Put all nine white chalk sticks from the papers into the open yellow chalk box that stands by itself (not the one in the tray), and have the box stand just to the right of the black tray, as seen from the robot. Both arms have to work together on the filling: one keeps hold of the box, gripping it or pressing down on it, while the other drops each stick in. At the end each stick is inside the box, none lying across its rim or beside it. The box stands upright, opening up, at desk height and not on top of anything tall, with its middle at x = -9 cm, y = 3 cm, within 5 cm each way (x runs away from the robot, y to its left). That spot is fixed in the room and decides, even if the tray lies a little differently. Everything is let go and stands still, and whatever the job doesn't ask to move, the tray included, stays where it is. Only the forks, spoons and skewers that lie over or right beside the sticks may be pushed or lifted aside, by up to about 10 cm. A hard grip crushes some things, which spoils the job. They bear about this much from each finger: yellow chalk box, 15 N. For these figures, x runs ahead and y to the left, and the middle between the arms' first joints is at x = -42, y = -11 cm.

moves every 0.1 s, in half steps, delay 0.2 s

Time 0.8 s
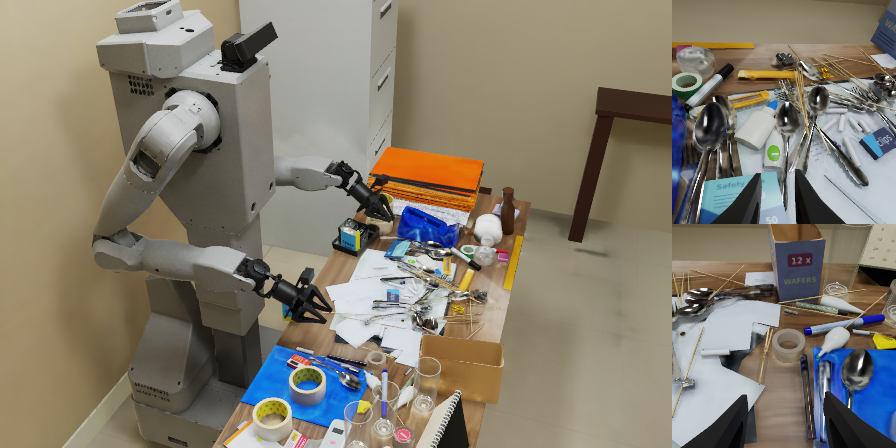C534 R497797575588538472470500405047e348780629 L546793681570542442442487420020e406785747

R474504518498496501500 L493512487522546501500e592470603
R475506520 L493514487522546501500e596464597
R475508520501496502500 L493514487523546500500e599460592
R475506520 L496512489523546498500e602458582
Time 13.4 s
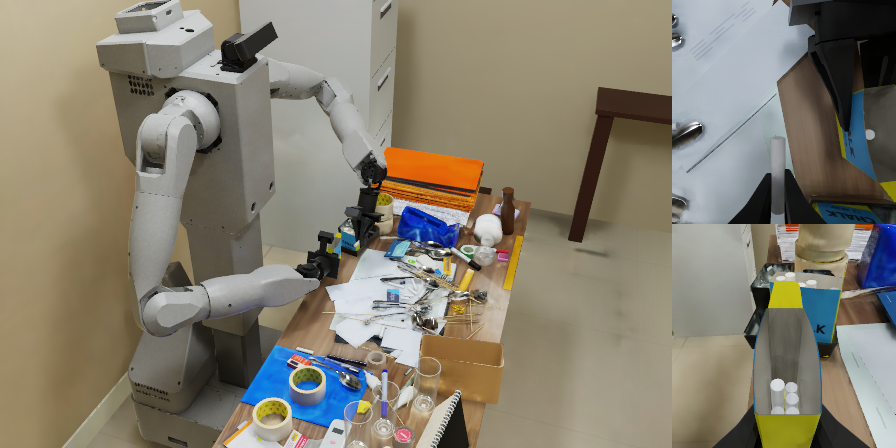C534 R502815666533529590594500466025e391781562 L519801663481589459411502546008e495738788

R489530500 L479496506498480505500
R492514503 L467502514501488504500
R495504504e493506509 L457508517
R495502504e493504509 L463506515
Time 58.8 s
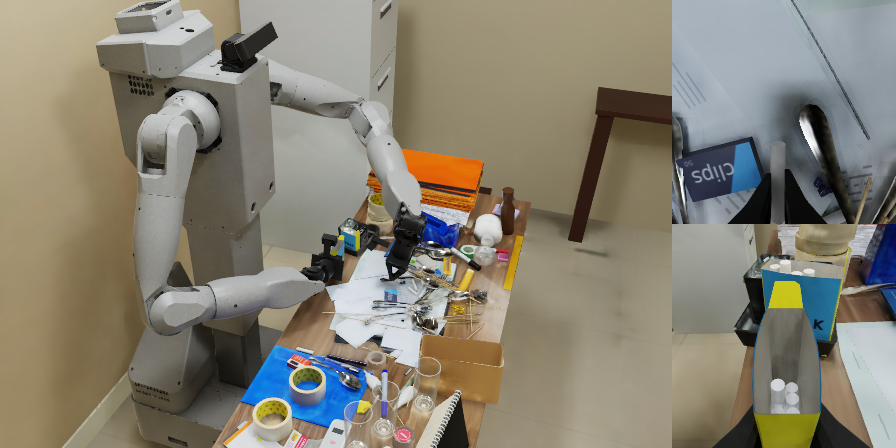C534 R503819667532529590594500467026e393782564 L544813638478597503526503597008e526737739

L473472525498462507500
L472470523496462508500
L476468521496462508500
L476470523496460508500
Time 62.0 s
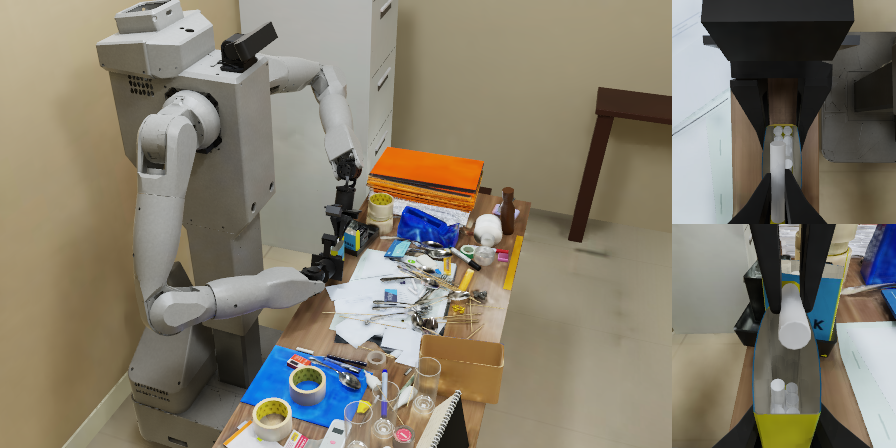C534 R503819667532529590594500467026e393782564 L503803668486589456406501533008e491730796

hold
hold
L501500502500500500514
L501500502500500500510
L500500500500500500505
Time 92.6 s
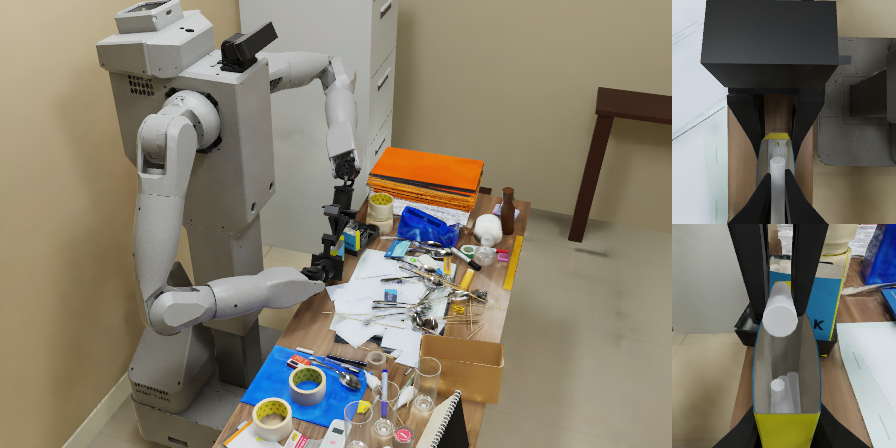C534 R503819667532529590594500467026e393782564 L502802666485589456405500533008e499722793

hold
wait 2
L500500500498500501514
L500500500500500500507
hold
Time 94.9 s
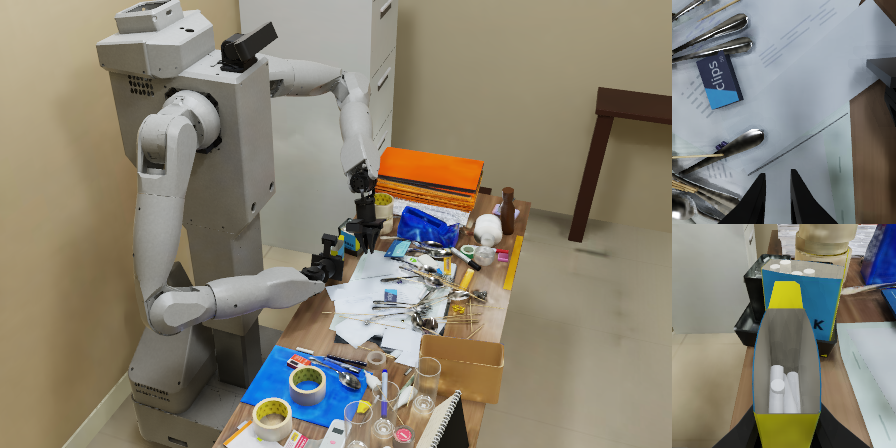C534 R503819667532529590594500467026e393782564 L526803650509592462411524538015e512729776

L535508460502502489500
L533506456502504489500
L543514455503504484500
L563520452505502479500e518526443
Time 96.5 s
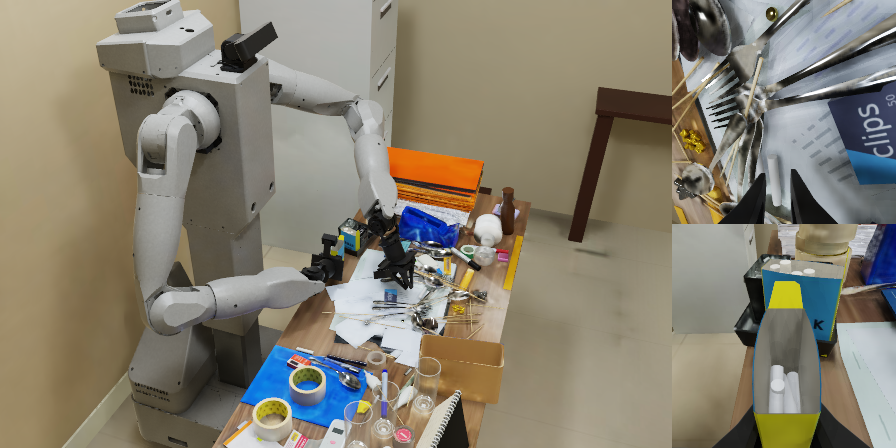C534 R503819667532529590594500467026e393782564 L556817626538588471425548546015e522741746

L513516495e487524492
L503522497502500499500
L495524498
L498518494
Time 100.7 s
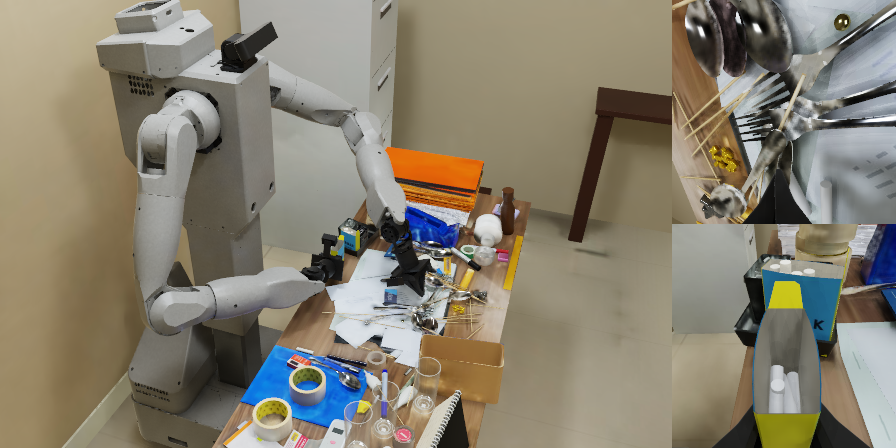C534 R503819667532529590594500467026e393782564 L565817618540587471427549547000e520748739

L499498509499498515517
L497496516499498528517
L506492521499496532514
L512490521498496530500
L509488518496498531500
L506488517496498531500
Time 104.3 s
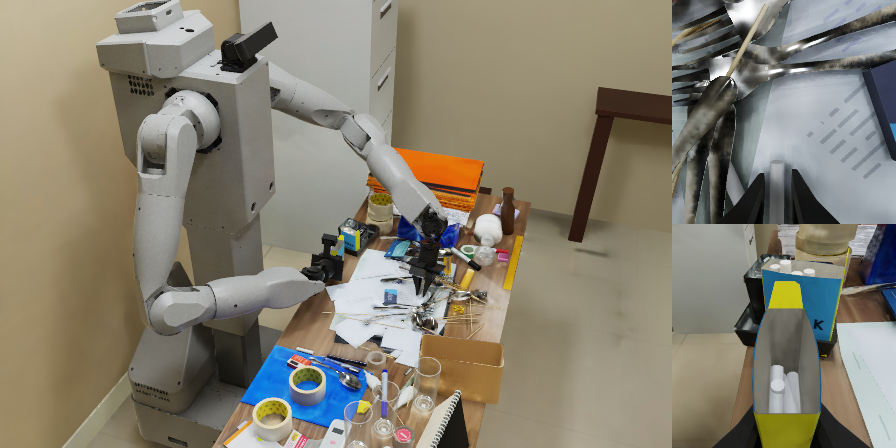C534 R503819667532529590594500467026e393782564 L565825628485594468410500543016e519750737

hold
L501500502500500500495
L500500500500500500495
L500500500500500500495
L500500500500500500495
L500500500500500500495
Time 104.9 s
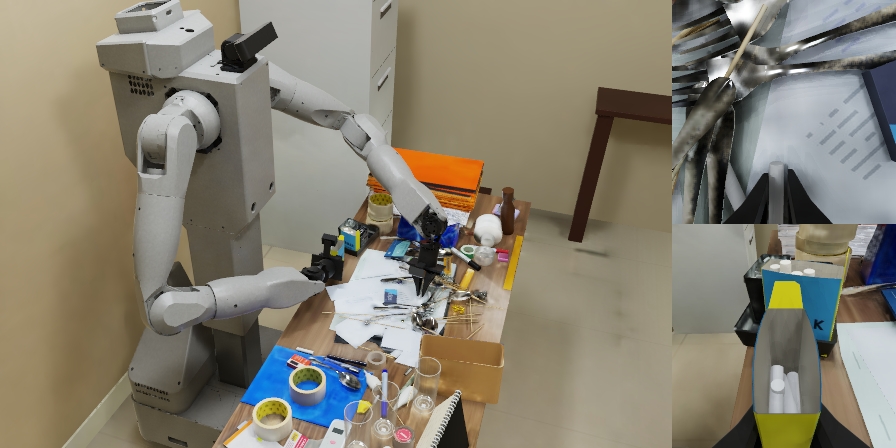C534 R503819667532529590594500467026e393782564 L565825628485594468410500543011e519750737

L500500500500500500495
L500500500500500500495
L500500500500500500495
L499468503500500500508
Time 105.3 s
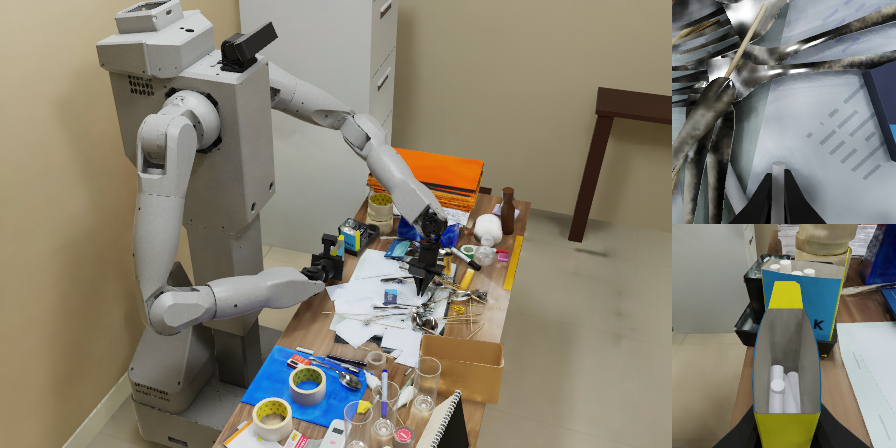C534 R503819667532529590594500467026e393782564 L565825628485594468410500543008e519749737

L497434503
L480418509498498501500
L480416522
L466422536496496499500
L453428542494494502500
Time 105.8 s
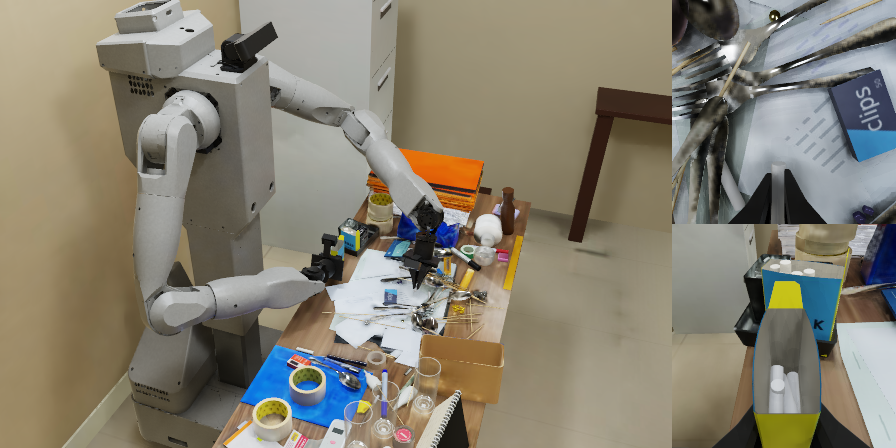C534 R503819667532529590594500467026e393782564 L561815628485594468410501543008e520747741

L445448541495496504500
L441472542497496503500
L442490544
L431500546497496503500
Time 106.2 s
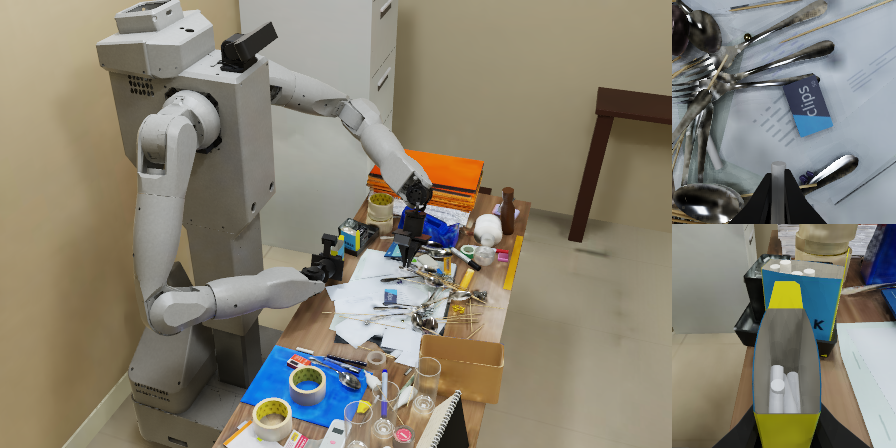C534 R503819667532529590594500467026e393782564 L552802635486592464409502540008e517743754

L437504544498496505500e459512557
L436506546498496505500e456510556
L437504544497496503500
L431502546497498503500
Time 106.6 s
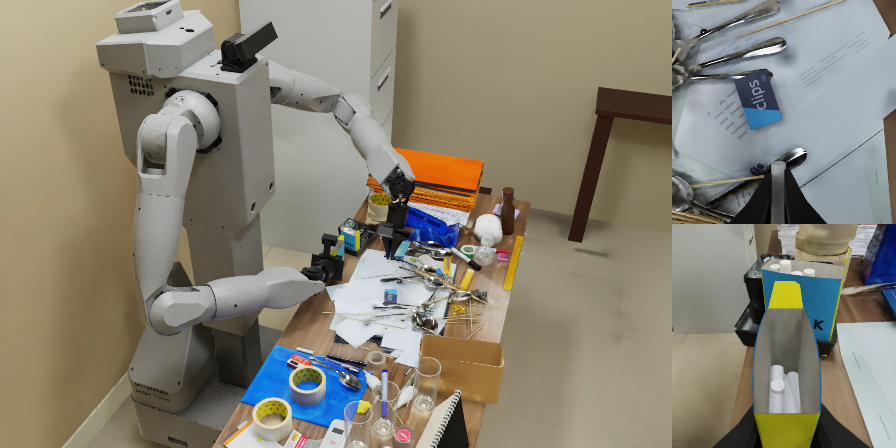C534 R503819667532529590594500467026e393782564 L540801642486591462408502538008e511744765

L455504533
L458502532499496503500
L455498535
L429496540495498504500
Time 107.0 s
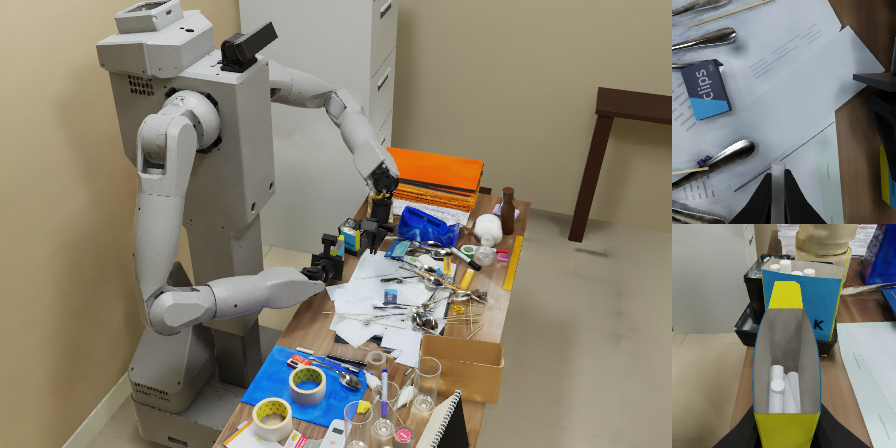C534 R503819667532529590594500467026e393782564 L530802650486591460407502536008e503743776

L451504535
L453510536
L451502535499496503500
L440494534
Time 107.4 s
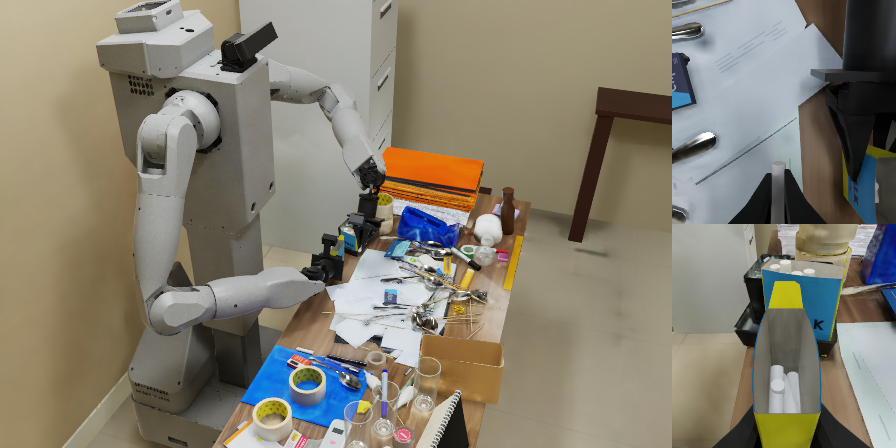C534 R503819667532529590594500467026e393782564 L520803657486590458406501535008e497741784

L449504531
L463510526
L467506516
L464500511498500501500
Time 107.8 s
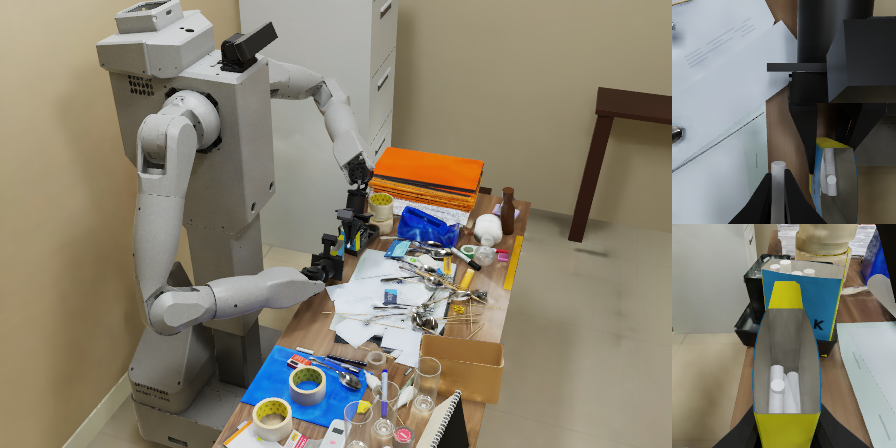C534 R503819667532529590594500467026e393782564 L512802661486589457406501534008e493739789

L468502511
L474502511
L483502511
L484500508
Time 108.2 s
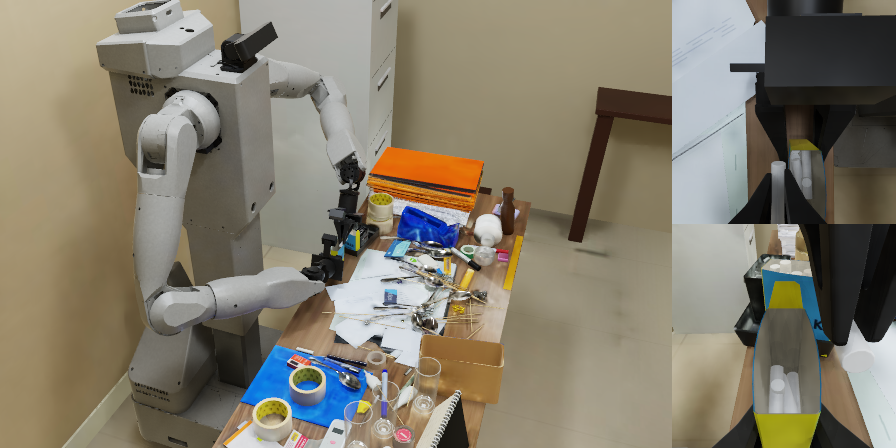C534 R503819667532529590594500467026e393782564 L506802662486589456406502534008e490738791

L483500506
L484502508
L484502508
L489502506
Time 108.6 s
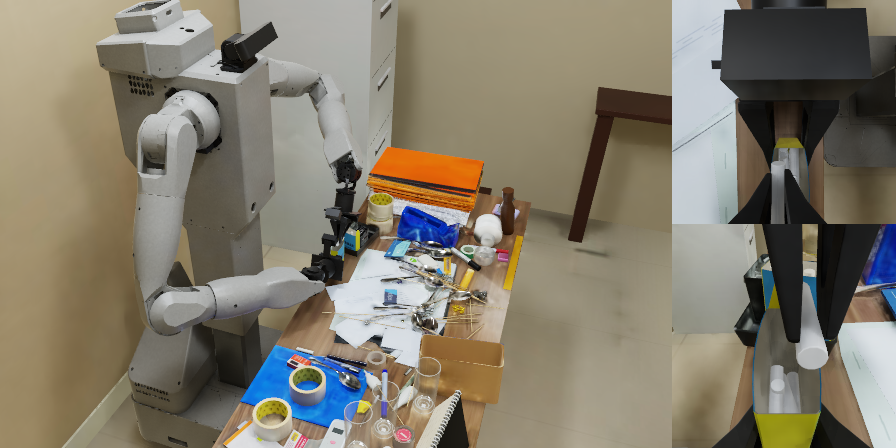C534 R503819667532529590594500467026e393782564 L503803664486589456406502534008e489737793

L494500502
hold
hold
L500498500499498503514
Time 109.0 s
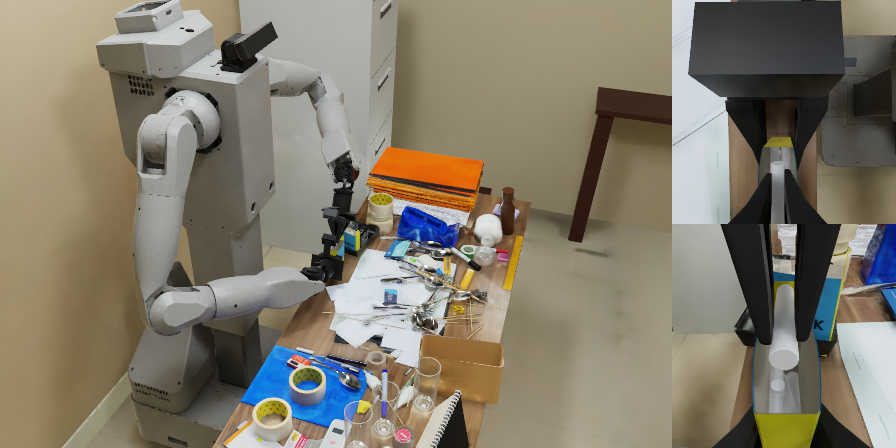C534 R503819667532529590594500467026e393782564 L502803664486589456406502534008e488737794

L500498500499498503510
L499500503500500500506
hold
hold
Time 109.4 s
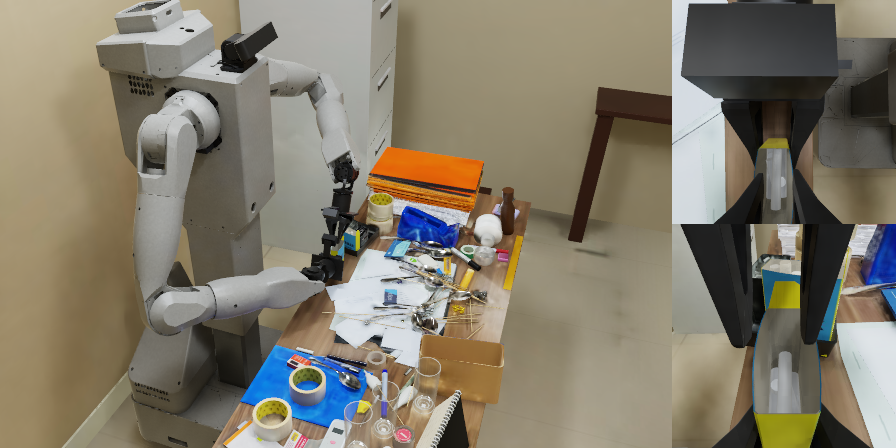C534 R503819667532529590594500467026e393782564 L501803665485588456406501533018e488737794

hold
L528492490504498499500
L555484480510496499500
L565480475509494497500
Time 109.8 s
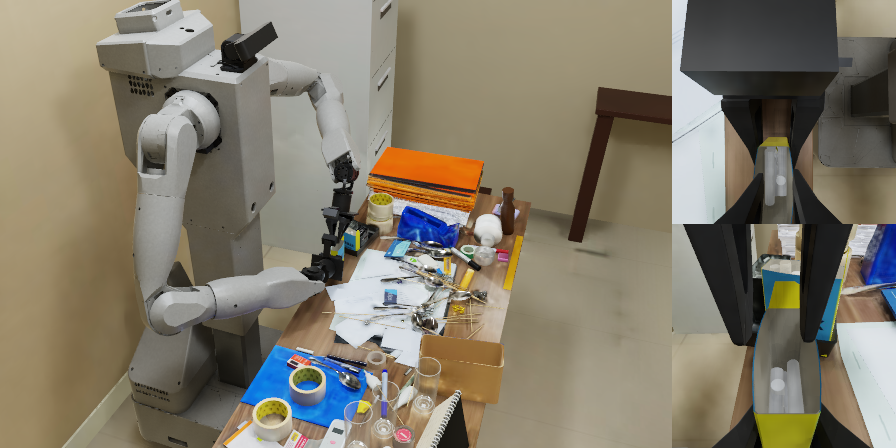C534 R503819667532529590594500467026e393782564 L501803665485589456406500533018e489737793

L569484461506496494500
L566498464509496495500
L552506473507496495500
L550504467505496496500
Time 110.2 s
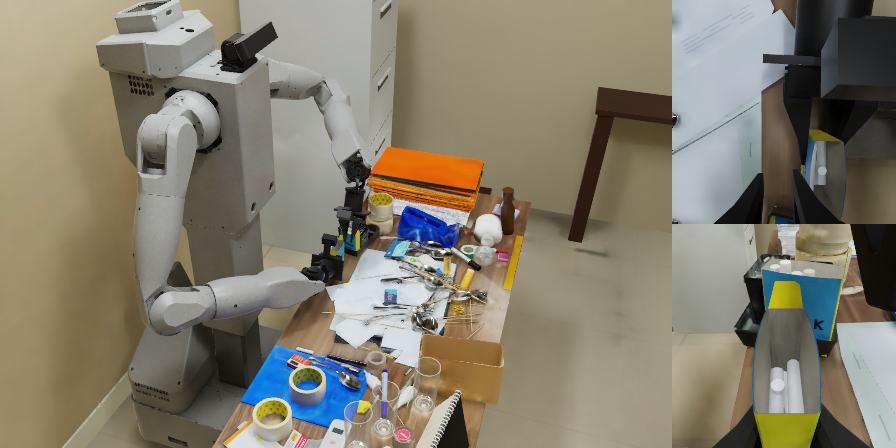C534 R503819667532529590594500467026e393782564 L513801661487592462404499530018e494740787

L551508465508496499500
L567516463511494496500
L573510455511494494500
L569506454509496495500
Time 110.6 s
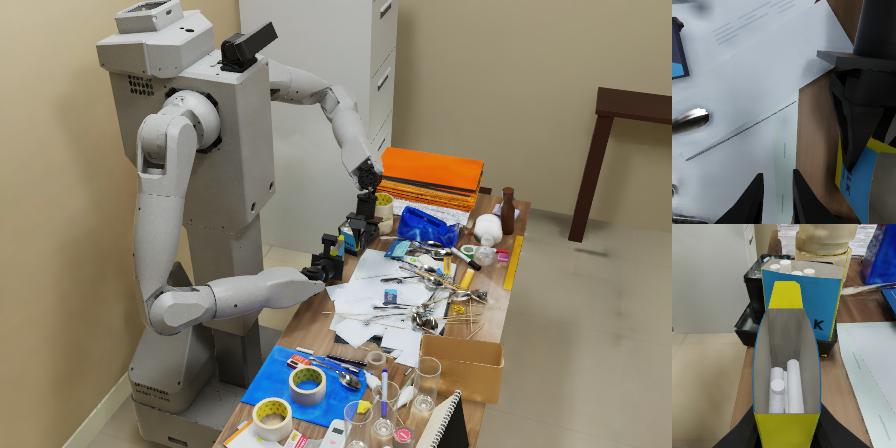C534 R503819667532529590594500467026e393782564 L524805656490595469403498525018e502743777

L569508456509496497500
L571510460511494496500e587430441
L576506456511494496500e603402431
L595504456514492493500e604398418
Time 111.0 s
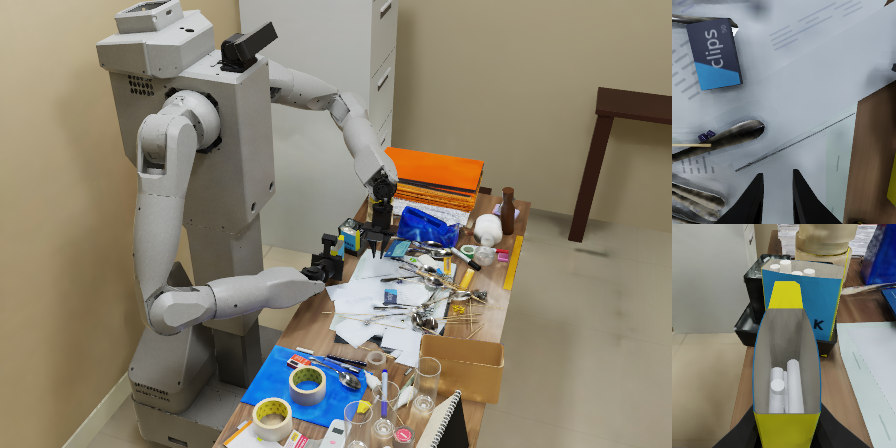C534 R503819667532529590594500467026e393782564 L534808648492596474403498524018e511742767

L618508449517490489500e605402401
L628510441519488489500e601408385
L629510434520490491500e595416375
L638510434521488488500e586426367
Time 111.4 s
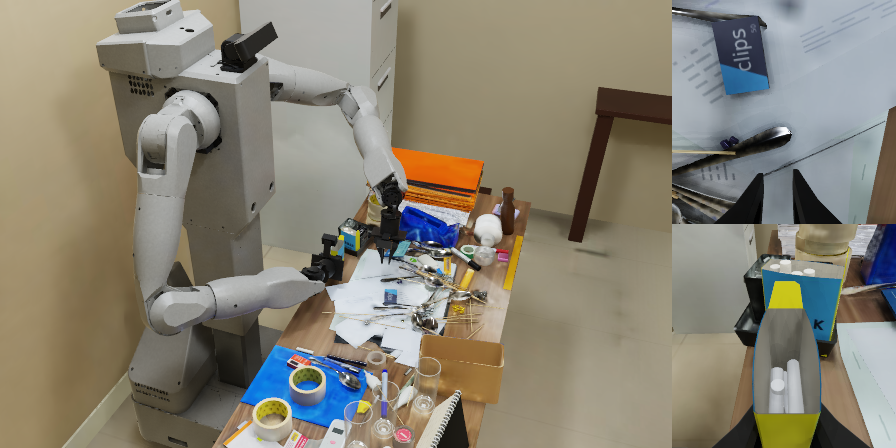C534 R503819667532529590594500467026e393782564 L541810645493598479402497521018e520734759

L641506432521488488500e573436366
L629502434517490489500e559452373
L597494446511494490500e538470404
L563496456506496494500e520490431
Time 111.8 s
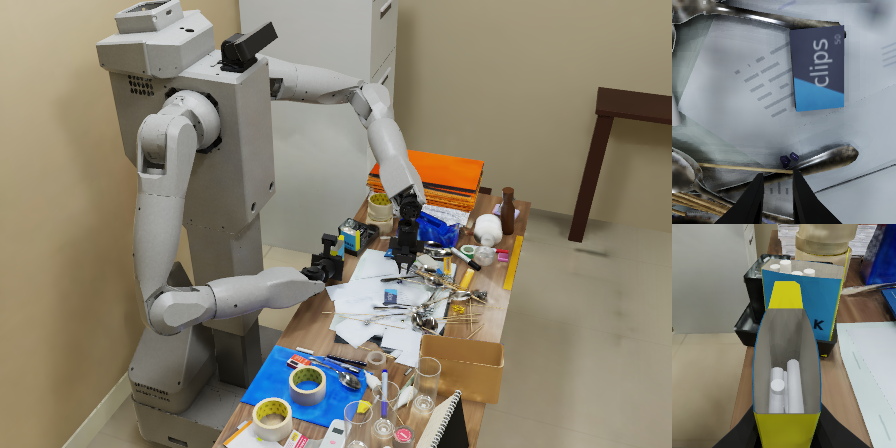C534 R503819667532529590594500467026e393782564 L556814639496599488401498516018e529727746

L531504468506500498500
L526516484506498500500
L517514494
L508510493e494520489
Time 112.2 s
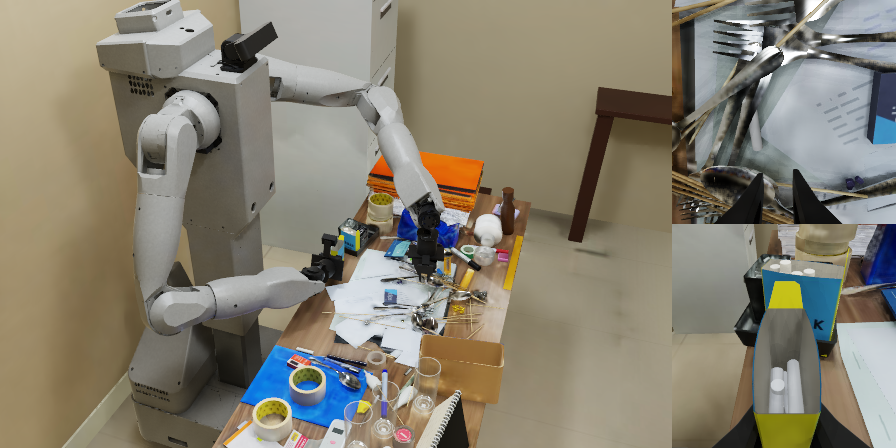C534 R503819667532529590594500467026e393782564 L568814631499600494401500513018e534724732

L501514496e490526495
L497524499
L495528504
L496524501
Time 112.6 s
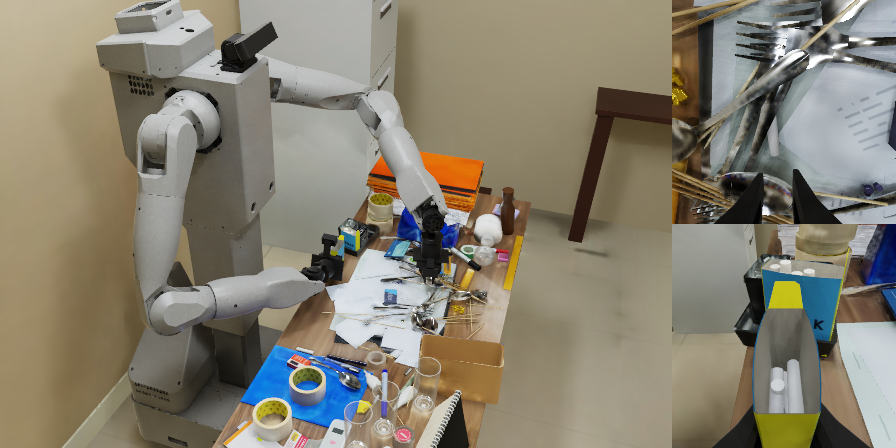C534 R503819667532529590594500467026e393782564 L570815630501600494401501512018e533727730

L499518496
L498514494e490524495
L499508496e490520497
L494510500
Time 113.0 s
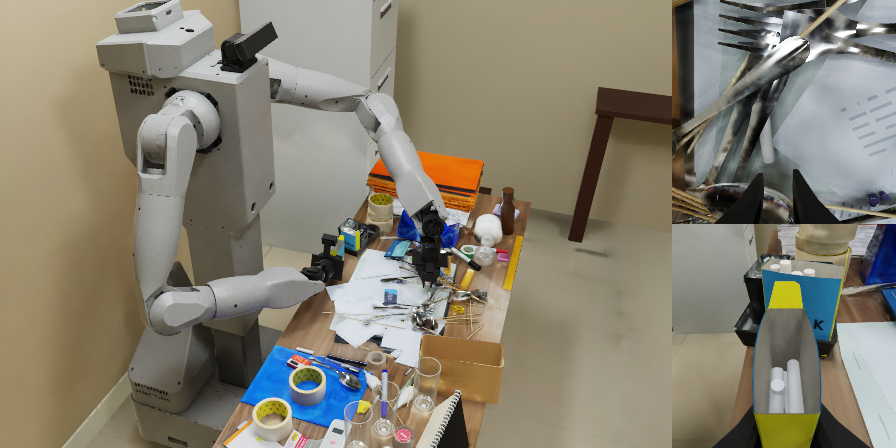C534 R503819667532529590594500467026e393782564 L570819631500600494401501512018e532729730

L494508502
hold
hold
hold
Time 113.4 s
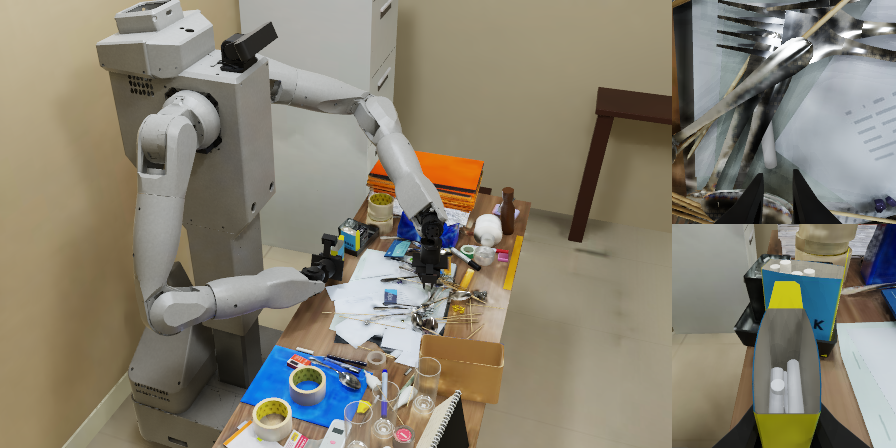C534 R503819667532529590594500467026e393782564 L570820631501600494401501513018e531731729

hold
L496506495
L495510493
L494514494
L494512496
L499510498
L503508501
L505506502e493516498
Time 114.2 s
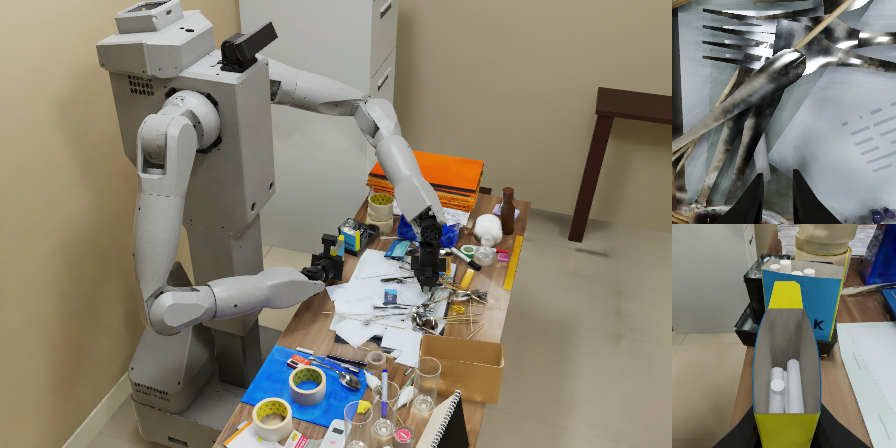C534 R503819667532529590594500467026e393782564 L569822630500600495401500513018e531733728

L504506501e493516498
L503510503
L502508506
L503504501
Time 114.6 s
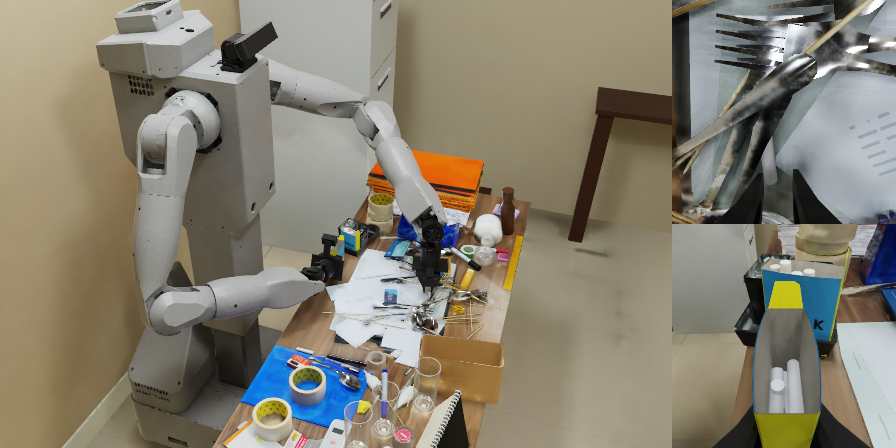C534 R503819667532529590594500467026e393782564 L571823630500600494401501512018e530734728

hold
hold
hold
hold
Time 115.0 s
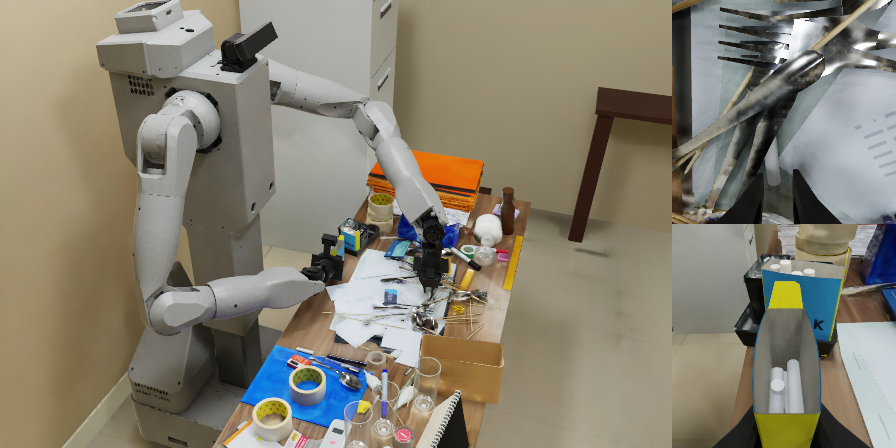C534 R503819667532529590594500467026e393782564 L571823630500600494401501512018e530734728

L499506503
L497510503
L499514503
L499514503
L501508502
L501504502
L500504500
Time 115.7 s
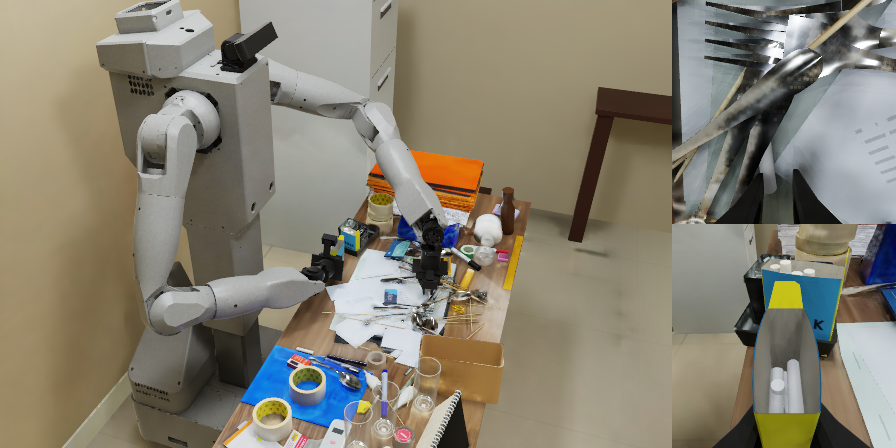C534 R503819667532529590594500467026e393782564 L570825630500600494401500512018e530735728

L501504502
L501504502
L499504503
L499504503
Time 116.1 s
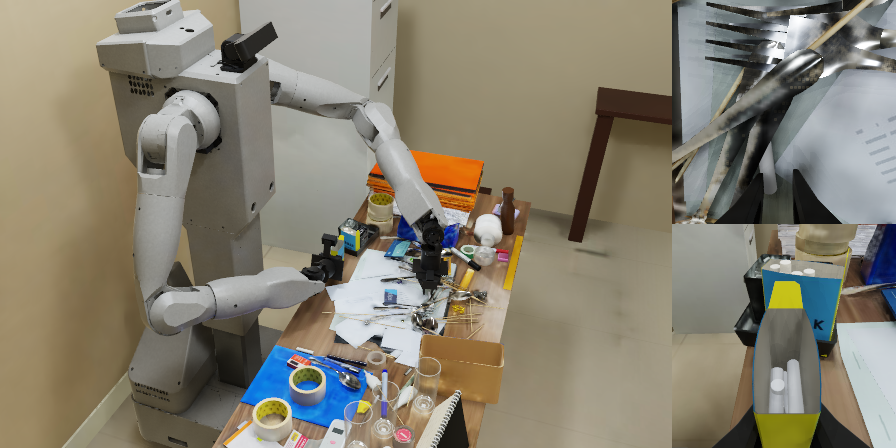C534 R503819667532529590594500467026e393782564 L570825630500600494401500512018e530735727

hold
L500500500
L503496501
L504498501
L506498500
L506502500
L506506500
L502504499
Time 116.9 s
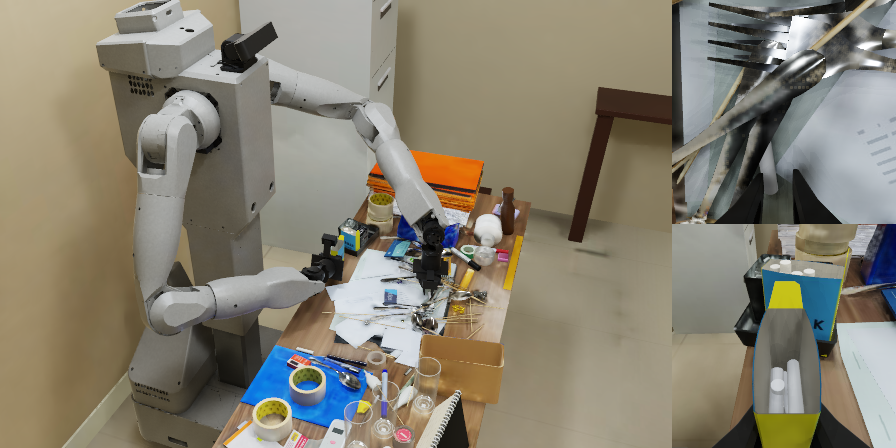C534 R503819667532529590594500467026e393782564 L571825630499600494401500512018e530735727

hold
L502496499
L502496499
L502496499
